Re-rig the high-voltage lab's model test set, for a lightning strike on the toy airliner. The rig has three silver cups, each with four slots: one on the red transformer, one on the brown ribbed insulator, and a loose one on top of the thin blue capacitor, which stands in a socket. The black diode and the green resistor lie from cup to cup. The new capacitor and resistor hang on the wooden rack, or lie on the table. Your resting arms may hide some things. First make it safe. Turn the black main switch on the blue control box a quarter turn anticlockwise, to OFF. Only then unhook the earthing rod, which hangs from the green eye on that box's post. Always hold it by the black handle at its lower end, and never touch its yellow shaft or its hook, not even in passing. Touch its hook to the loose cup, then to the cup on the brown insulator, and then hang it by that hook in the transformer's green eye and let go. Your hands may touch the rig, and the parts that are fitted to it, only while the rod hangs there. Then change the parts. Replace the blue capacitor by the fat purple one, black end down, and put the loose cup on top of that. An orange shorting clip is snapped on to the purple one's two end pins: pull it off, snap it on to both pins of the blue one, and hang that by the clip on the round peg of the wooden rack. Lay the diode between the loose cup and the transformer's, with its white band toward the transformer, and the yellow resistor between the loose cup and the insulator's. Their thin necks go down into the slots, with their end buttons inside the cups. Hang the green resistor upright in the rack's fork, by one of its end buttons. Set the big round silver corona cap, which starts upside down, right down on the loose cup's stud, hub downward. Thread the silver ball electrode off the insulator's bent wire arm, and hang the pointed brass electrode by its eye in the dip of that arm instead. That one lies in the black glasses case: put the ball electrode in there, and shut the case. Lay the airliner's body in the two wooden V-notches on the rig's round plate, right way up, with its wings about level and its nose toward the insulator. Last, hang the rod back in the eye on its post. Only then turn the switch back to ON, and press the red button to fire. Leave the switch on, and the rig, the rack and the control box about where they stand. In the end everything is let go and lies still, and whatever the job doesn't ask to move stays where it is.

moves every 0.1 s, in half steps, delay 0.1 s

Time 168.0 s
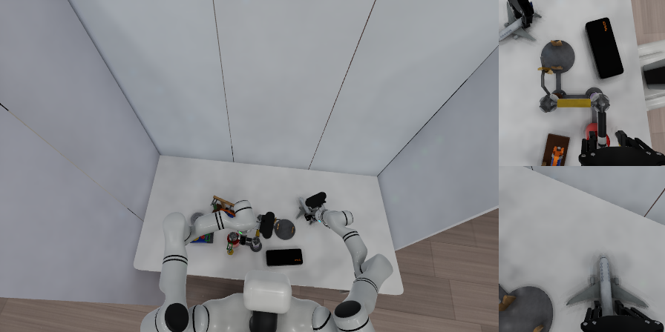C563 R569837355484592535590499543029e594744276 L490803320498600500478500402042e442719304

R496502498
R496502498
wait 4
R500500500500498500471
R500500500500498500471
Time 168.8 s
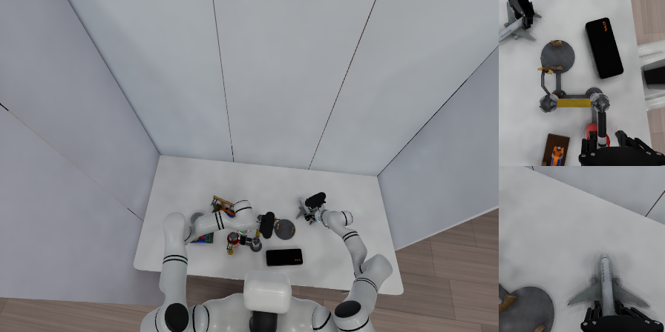C563 R568837355484592535590499544024e594744276 L490803320498600500478500402042e442719304

R501500501500500500482
R501500501500500500482
R500480500500498500482 L473490512501494499500
R499462496 L445482524503490497500
R501454499500496500490 L430480530503486497500
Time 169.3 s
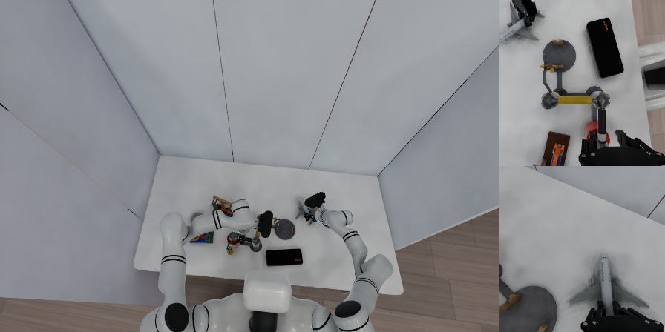C563 R567835354483592535590500544019e594744276 L487802321499600501480501402042e439718304

R507474499 L457488518502492496500
R497484491499488499490 L457494518502492496500
R487486480499478499490 L445496524502490496500
R487486477499478499490 L430496530503486497500
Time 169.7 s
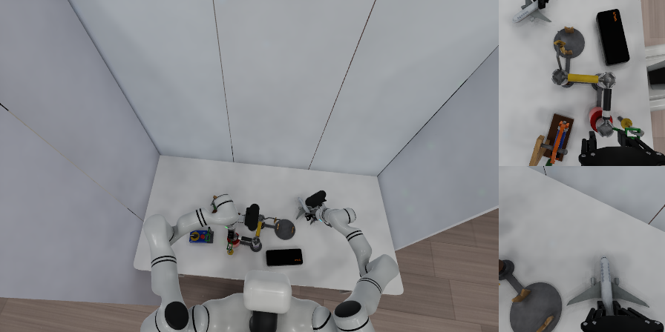C563 R567830353481592533587500549019e597742276 L479799325502600502486502401042e429717303

R496492484499488499490 L458496517503492497500
R495492486499486499490 L457500518502492496500
R491492478499478499490 L447500525502490496500
R487490474499476499490 L427502530502484496500
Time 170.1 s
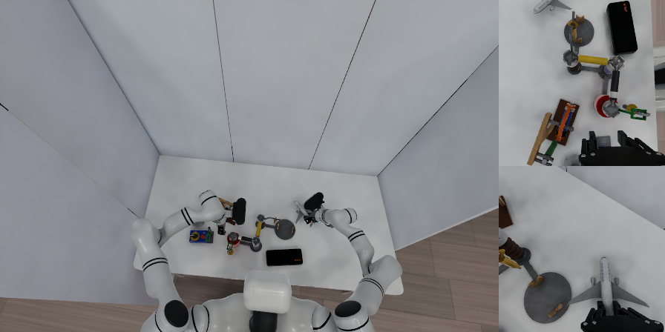C563 R564828349477593529579500562019e599740275 L467799330504600504494504400042e419716299

R493494484499486499490 L457500518502490496500
R493494487499486499490 L454502518501488499500
R491492481499480499490 L447502525503488494500e470508476
R488490478500476500490 L430502530503484494500e463508472
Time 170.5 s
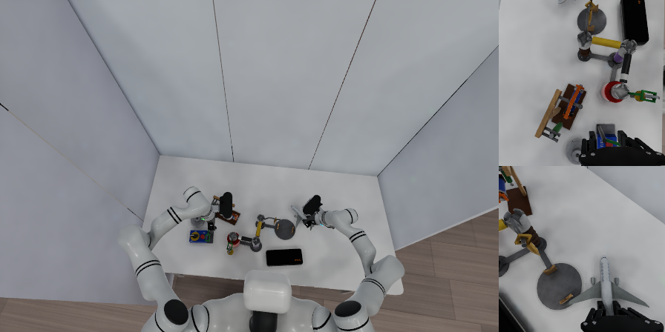C563 R562827344475594525570500571019e600739275 L457798335507600505502505400042e412716295

R493492487500486500490 L453504517500490497500
R492494483500482500490 L466510513500488494500
R487490474500468500490 L464516517500484492500
R485490470499464501490 L451520518500482494500
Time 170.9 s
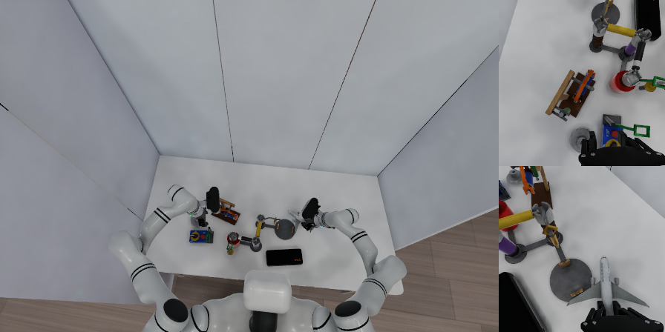C563 R559825340471593520557500582019e601738275 L447800339510599507511506401042e407717291

R485488473500464500490 L460518518502484493500
R485490478501466501490 L461536517502478490500
R485490481501466504490 L460554516502470487500
R493494490500480503490 L473542506500478492500
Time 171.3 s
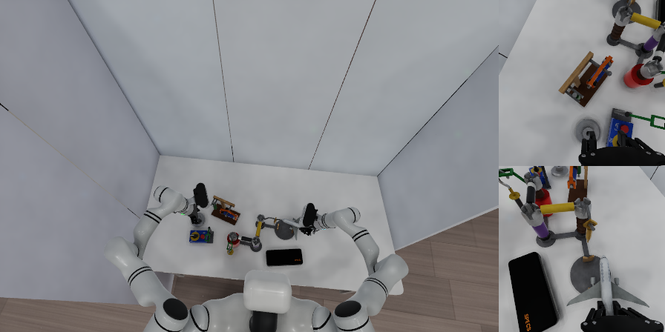C563 R556824334466593512533500594019e602737276 L439805343515598510526506404042e404720287

R479506498500486500490 L483532505500484492500
R462518500501482501490 L487534509502484490500
R452516501500488503490 L477542505499480490500
R462508506 L483540505500482492500
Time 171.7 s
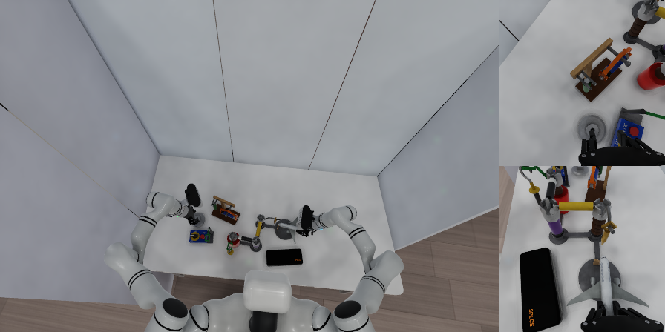C563 R551826333464593508522501598019e599737278 L434813345520597513539504408042e403724284

R471504508 L486534505500484492500
R483502505 L491522503500490494500
R486502505 L491516503500492497500
R486502505 L494516503500492497500
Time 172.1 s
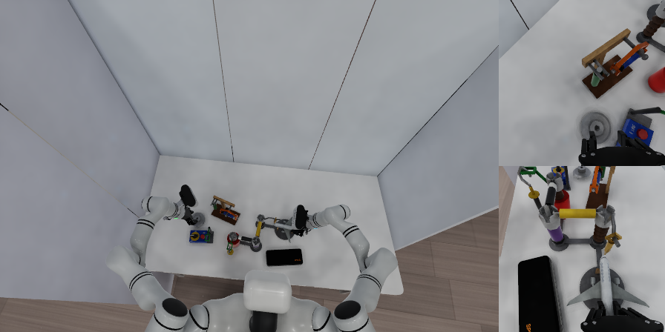C563 R546827334463593507521501598018e596738280 L431819346523596515548502412042e404728282

R484502504 L491518503500492497500
R484502504 L494516503502494496500
R489502502 L496512501500494497500
R491504503 L496510501
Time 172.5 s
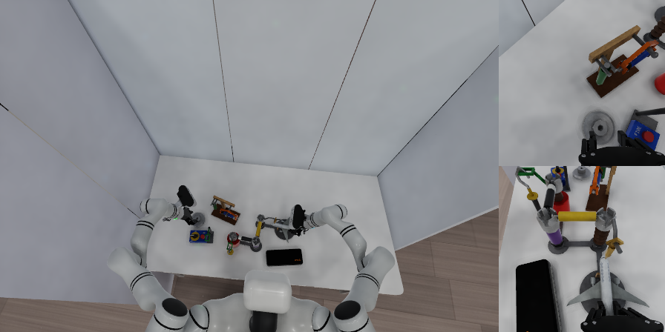C563 R544828334463593507521501598018e595739281 L430821347525596516552501415042e404729282

R496510504 L496510501500496497500
R496512501 L498508504
R496506501 L497506500
hold
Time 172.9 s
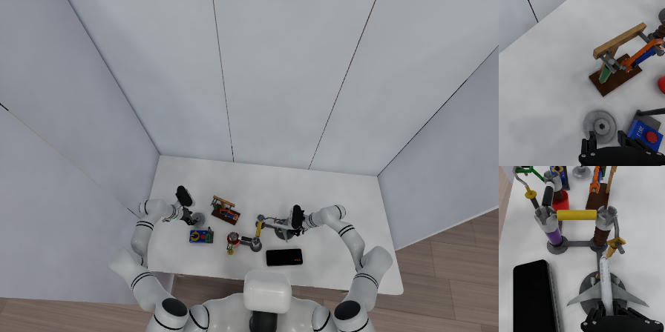C563 R543830335463593507521501598018e593740281 L429823347526595517554500416042e405730282

hold
hold
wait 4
R500500500500500500514 L508526506501498499500
R500500500500500500509 L515548510
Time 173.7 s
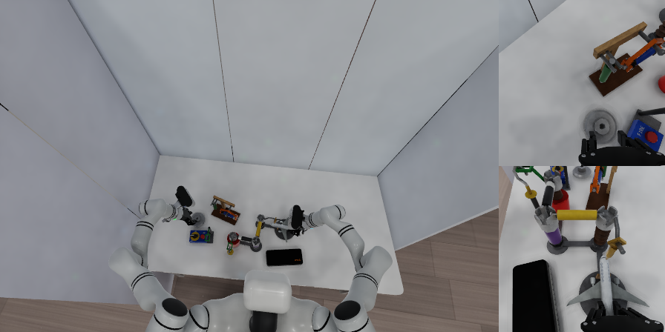C563 R543830335463593507521501598019e593740281 L429824348526595517555500416042e406730282

R500500500500500500506 L514536506
R506482497 L510516505
R511470498 L504510504
R520470498 L504512502
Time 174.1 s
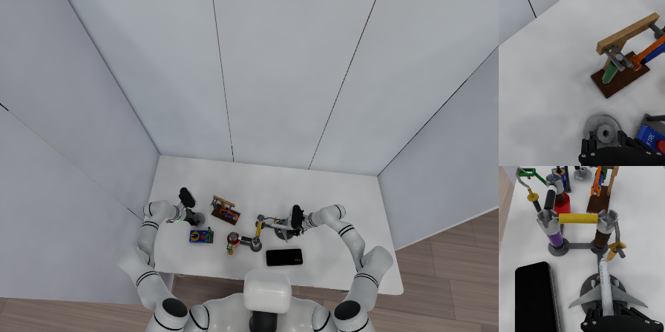C563 R542827335463593507521501598027e594739281 L431830349526595518555500417042e409733284

R520476498 L503510503
R514480498 L501508501
R513484499 L501504501
R511488498 L501504501
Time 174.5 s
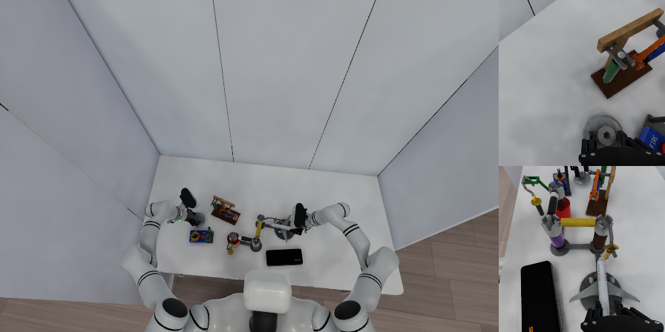C563 R545823334463593507521500598027e597737281 L432832349526595518555500417042e411734284

R511488498 L501504501
R510490499 L501502501
R507494499 L503506503
R504498499 L503510503
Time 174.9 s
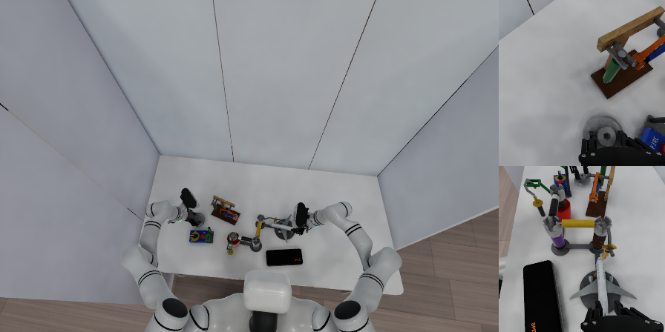C563 R546821334463593507521500598027e598736281 L432833349526595518555500417042e412734285

R504500499 L503506503
R507500499
R507500499
hold
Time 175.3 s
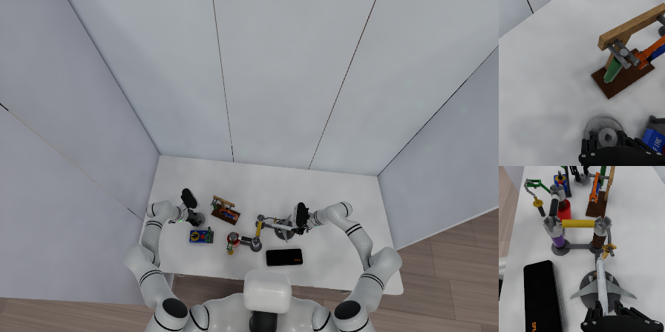C563 R546820334463593507521501598027e598736281 L432834349526595518555500417042e413735285

hold
hold
L500500500500500500460
L500500500500500500460
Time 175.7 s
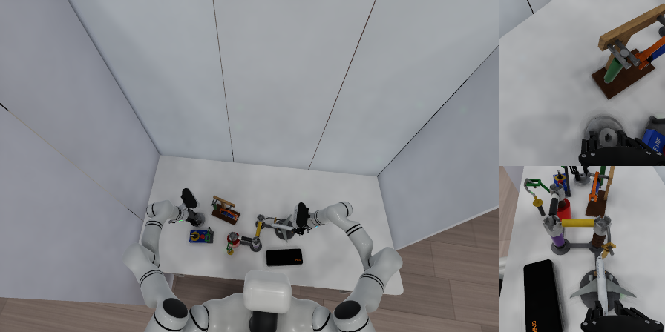C563 R546820334463593507521501598027e599736280 L432834349526595518555500417036e413734285

L500500500500500500472
L500500500500500500472
R473474498495510513500 L503470500500500500472
R448446497489518524500 L506440497
R450448484489516524500 L511432495506506497490
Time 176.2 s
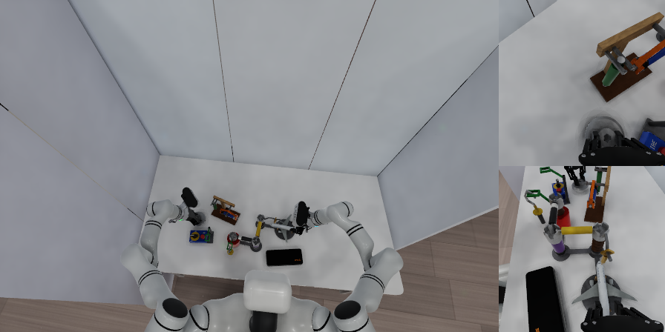C563 R543817334458591507526505597027e599736280 L434830350527595518556500417030e411733284

R461460470491514520500 L517438489510508496490
R470470465488512517500 L522440488510506496490
R474472472488512517500 L523440489510508496490
R472470479489512518500 L524438488510508496490
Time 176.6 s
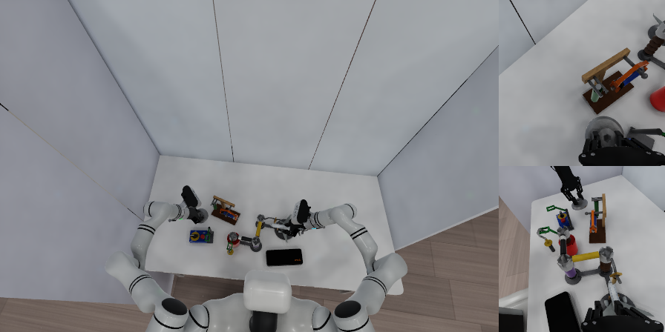C563 R535809329447585505533515593027e601736277 L439818349530593522552503415030e403730279

R474474481489512518500 L524440488510506493490
R475474493487512518500 L535456476513508493490
R473474503485512519500 L545472463516508493490
R473478506487512518500 L544480465514508495490
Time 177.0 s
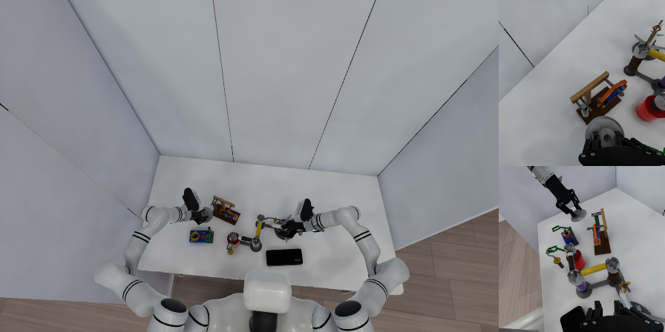C563 R530803326437578504539527588027e602738274 L446806346536589528547509412030e397728273

R474480510487510518500 L547490478517508495490
R477480519487510518500 L560494488519508494490e511538465
R475478520487510518500 L570498487517508492490e518544469
R471472524484510521500 L564496489517508492490
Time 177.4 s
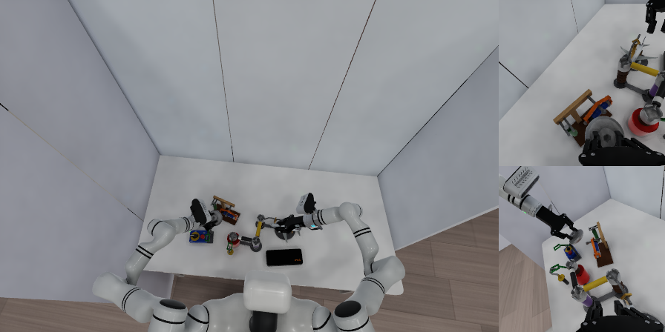C563 R525798329427568502542542580027e599739277 L459803341542582537542519411030e396734264

R466468531479512525500 L560496488516508493490
R454456527479514528500 L554496490513506493490
R444448517479512528500 L550494492513506493490
R463468507487506515500 L528498495507504496490
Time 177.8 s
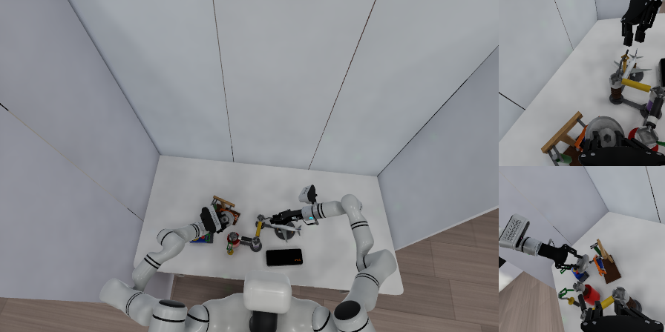C563 R519790335416554502540560569027e594739282 L471802339548576544538527411030e400740259

R463494502493502507500 L538492491514506495490
R458506499497500506500 L551486490524508494490
R463506499 L547488489519508494490
R472504499497500503500 L534486493519506494490
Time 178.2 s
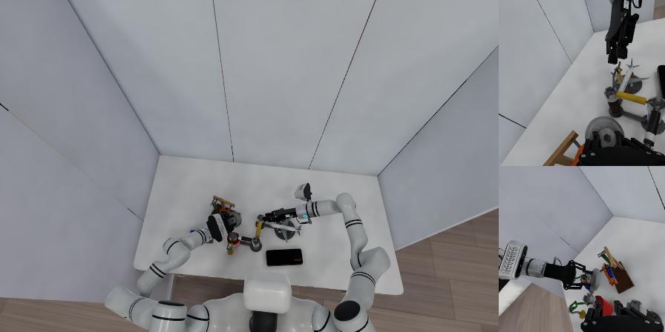C563 R511788336413549501538566565027e590740284 L479801337553569550534536413030e403745253

R476504501 L531482493521506494490e517520457
R477504499497502503500 L529486490516506493490
R484504498 L517490495510502496490
R492504497 L514492498510502496490
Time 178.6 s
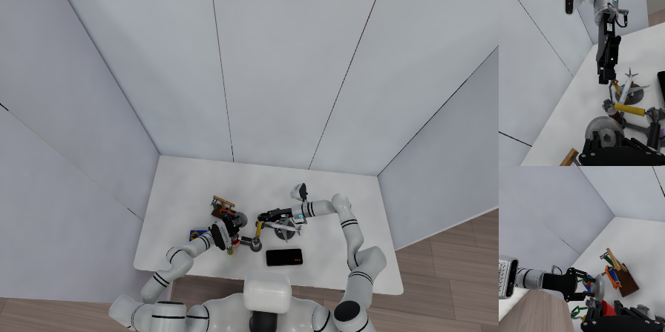C563 R507788336412547501537568564027e588741284 L485798336558560556532546417030e405748247

R496504498 L516490496510504496490
R497504500 L513492496510502496490
R497504500 L511494495509502497490
R496502498 L510494496507502496490
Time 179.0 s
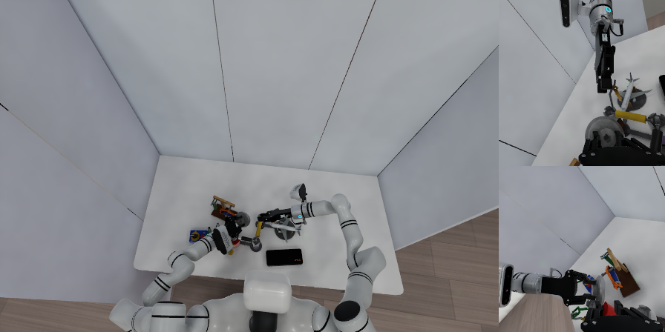C563 R507789336412547501537568563027e588741284 L488796335560554558531552420030e406749244

L509492497509502497490
L507494496507502499490
L506498497
L504498499
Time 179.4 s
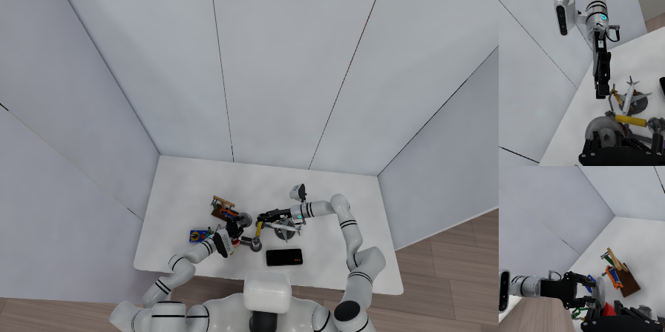C563 R506789336412547501537568563027e588741284 L490795335562550560530555422030e406749242

hold
hold
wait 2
R483510502499498501500
R470518503
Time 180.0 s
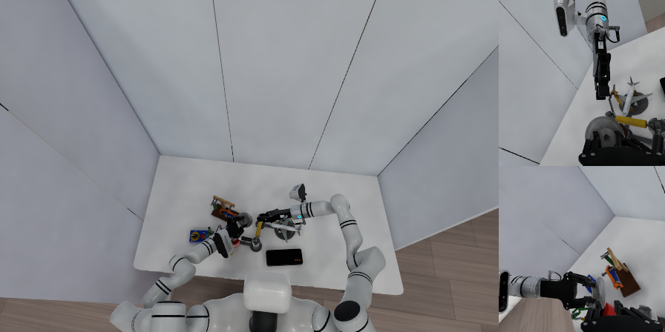C563 R506789336412547501537568563027e587741284 L490795335562550560530555422030e406749242

R472512499
R477510499
R479512501500498500500
R480512499
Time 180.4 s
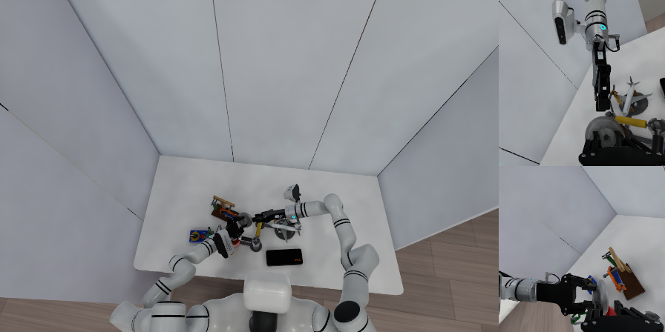C563 R501792336412547500536569563027e583742286 L490795335562550560530555422030e406749242

R483508499
R487506501
R489506500
R489506500
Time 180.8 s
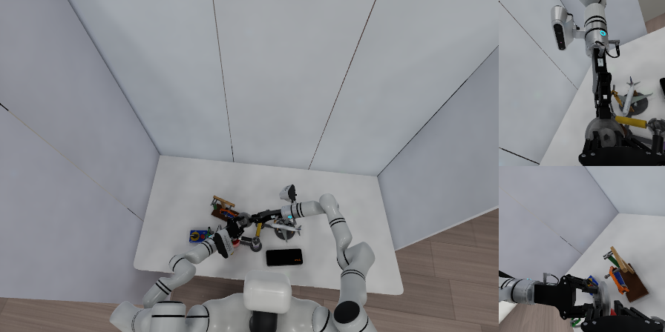C563 R497794336412547499535569564027e580742287 L490795335562550560530555422030e406749242

R489508500
R492506500
R497502500
hold
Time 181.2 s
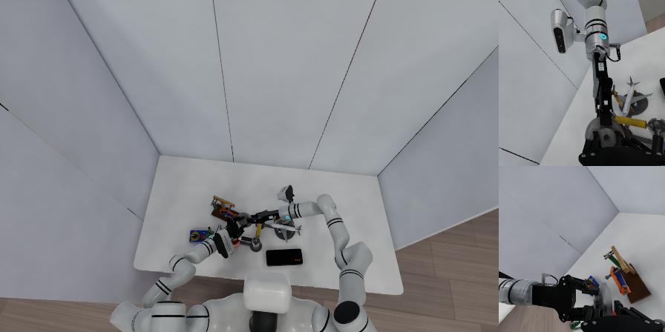C563 R496795336412547499535569564027e579743287 L490795335562550560530555422030e406749242

hold
hold
R500500500499500501474
R500500500499500501474
R499498501500500500485
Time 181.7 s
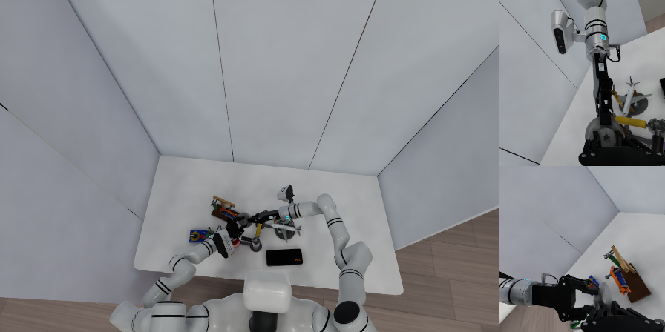C563 R496795336412547498535569563015e579743287 L490795335562550560530555422030e406749242

R500500503500500500487
R501500501500500500487
R501500501500500500487
hold
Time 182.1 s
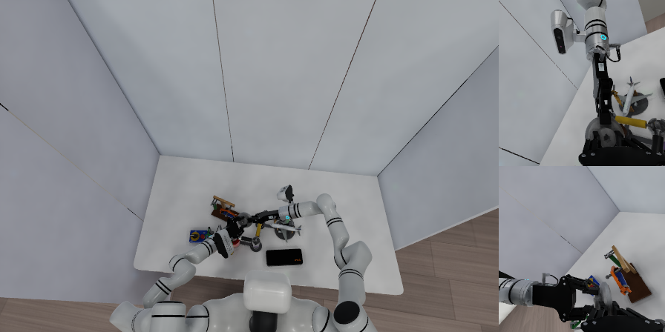C563 R495795336412547498535569563014e578742288 L490795335562550560530555422030e406749242

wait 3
L500500500500500500516
L500500500500500500516
L499500501500500500513
hold
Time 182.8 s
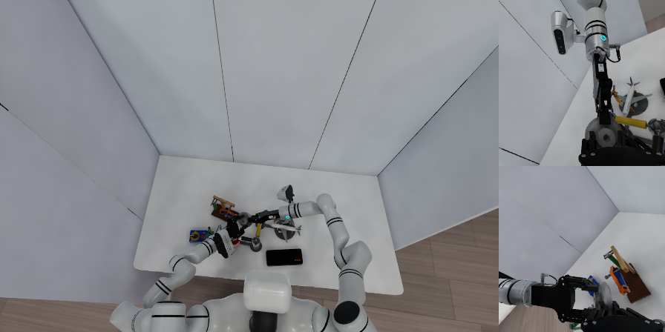C563 R496795336412547498535569563014e578742288 L490795335562550560530555422042e406749242

hold
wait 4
R506500486512508507490 L488490487
R514500471525514515490 L474480475
R522512463522518515490 L459478462
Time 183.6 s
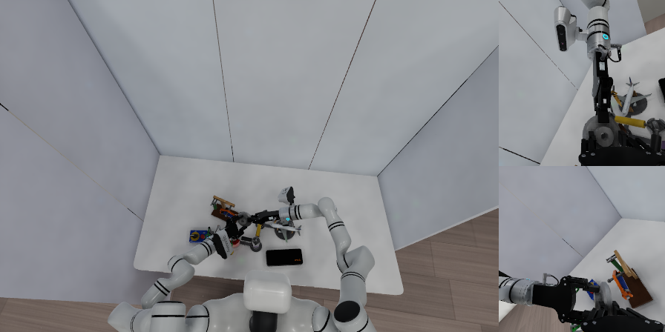C563 R495793336410544502534566567014e581745284 L489794334562550560530555422044e405748241

R519512468521518513490 L449478454
R512506475518514511490 L457486460
R514506476515514510490 L452504469494500497500
R512502475519516512490 L443518471489502494500
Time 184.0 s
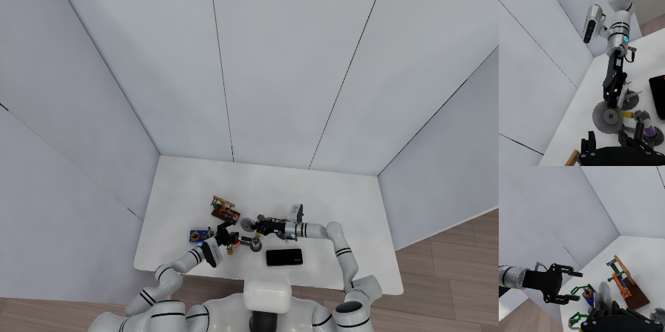C563 R499795329408533520536556574014e586756262 L480789325563550560531555422044e395735237

R511504476515514510490 L436522481489500497500
R503502489540498496490 L436526496486502494500
R500498500569484482490 L438534504480504491500e499400643
R497498500551486485490 L456516514493510498500
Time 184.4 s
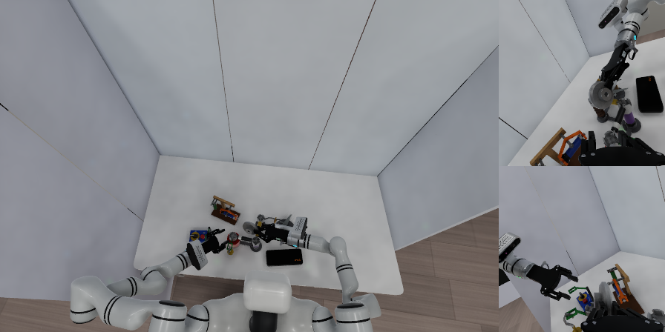C563 R501795326408526529537533587014e584760250 L469796320567553553535540415044e385712256

R497502497551486485490e507498499 L474516481489510494500
R497500500571480480490e507498499 L475522452478506488500e502488511
R503502500550486483490 L477518458483504494500e497496494
R501500501552486482490 L480520455483504494500
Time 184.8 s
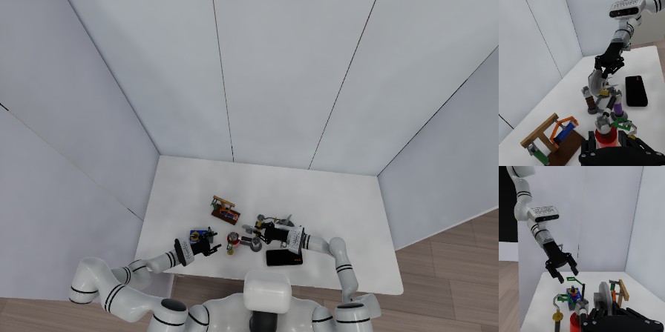C563 R501795325408526529526487596014e584760250 L462800316572554543533528410044e386706266

R500500500572480477490 L478528444475504491500
R499502499553486483490 L482526451482506495500
R496500498559484484490 L498526472490504495500
R497500500583476474490 L508530485490502495500
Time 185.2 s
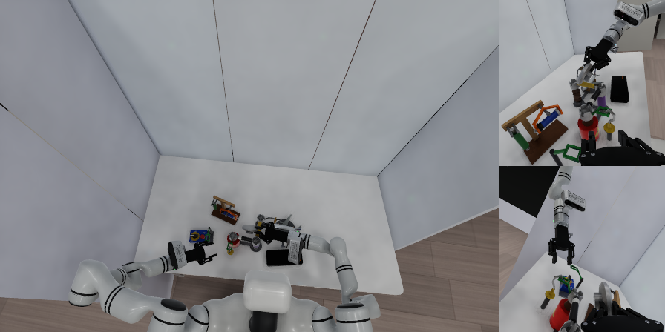C563 R501795326408526529509443581014e584761250 L458805307576556534532514406044e386707265

R499502499587476473490e503500500 L512532486490502495500
R497500500587476473490e503498500 L513530488490502495500e506536492
R509502486558496489490 L512528489492500497500e503534489
R516502474532516505490 L507528488494500497500
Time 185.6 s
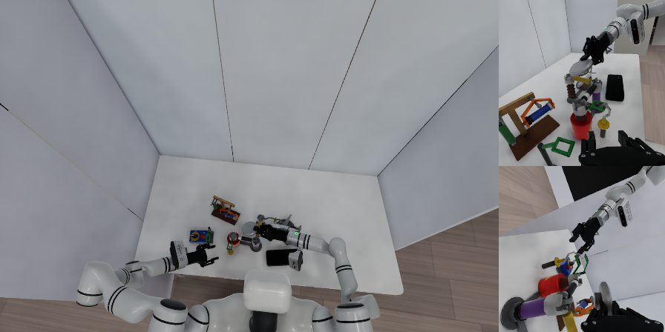C563 R501795325408525530485406531014e583761248 L460811305578556530531507405044e387714265

R515502464522522512490 L511528495494500497500
R515498467524522514490e467504421 L517526498
R514500468524522514490e468498434 L518522502496502498500
R515508472518522511490 L514520500e506526492
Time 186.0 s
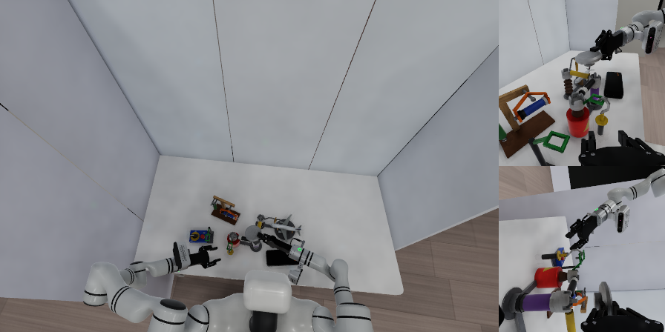C563 R505795319412511546493401510014e577763233 L462816304578556528531503405044e389719265

R508504479511514509490 L511512500e502520484
R502508490503508506490 L507516496
R500512497e514498503 L508516500497500500500
R500514497501502501490e522498509 L510514502
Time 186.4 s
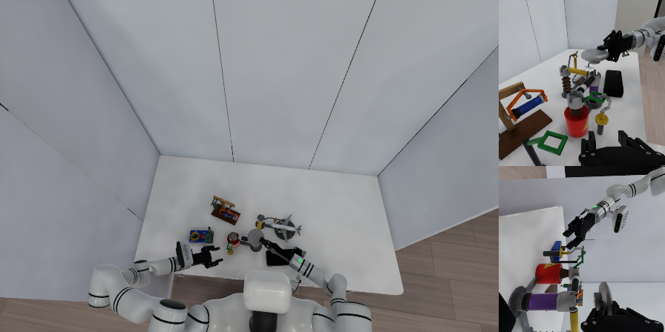C563 R507797315416504554497400503014e572763227 L463819305579556527530503405044e390722264

R504516499 L508512500499500499500
R501514499 L509510497
R497510497501500501490 L509510497496500498500
R499508499 L507512499
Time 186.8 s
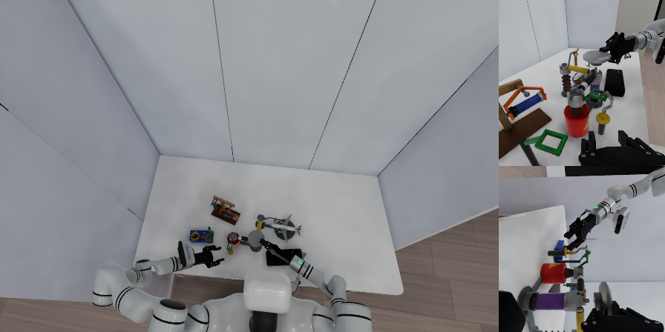C563 R507800315417503555497400502014e574763229 L465821305579556526531501405044e392725265

R496504498e512500510 L507508502
Re515498508 L506504497
L503502497
hold
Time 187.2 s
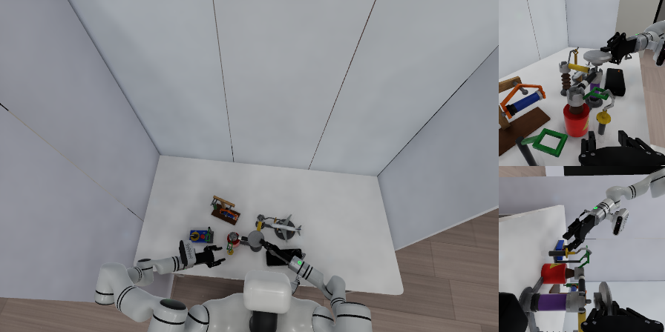C563 R507801314417502555498400501014e576763230 L466823306579556526531500405044e392726266

hold
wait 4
R500504503501500504490
R501508504501498507490
R498500504501498507490
